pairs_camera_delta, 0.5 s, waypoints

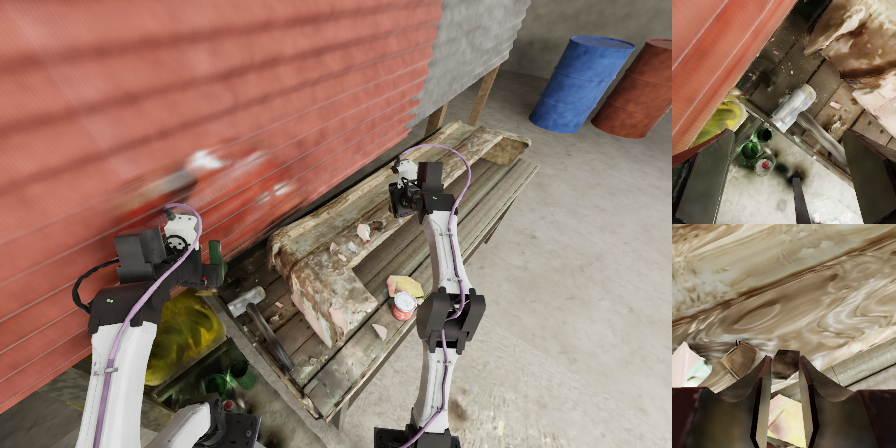R 183 -53 861, -31 -18 93, 92 -29 25, 22. L -314 100 660, 8 -23 97, 99 8 -6, 87. Camera 869, 1 -70 -71

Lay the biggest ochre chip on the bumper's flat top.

R: position x=+3 y=+19 z=+44 rotation rx=-4.7 ry=-2.4 rz=-1.3 grip=-5 | L: position x=+0 y=+0 z=+0 grip=+1
